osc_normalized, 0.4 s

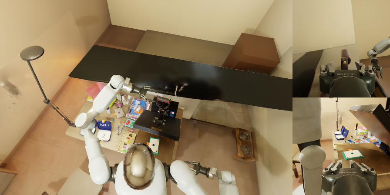R 89 -324 273, 42 80 -42, 89 -46 0, 23. L 461 -114 634, -30 -94 -17, -93 33 -15, 71. Camera -101 -20 1455, 56 -2 -83, -2 -100 1

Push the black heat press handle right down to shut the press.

[0.000, 0.000, 0.000, 0.000, 0.000, 0.000, 0.53, -0.102, -0.169, -0.013, -0.013, -0.029, -0.005, -0.01]
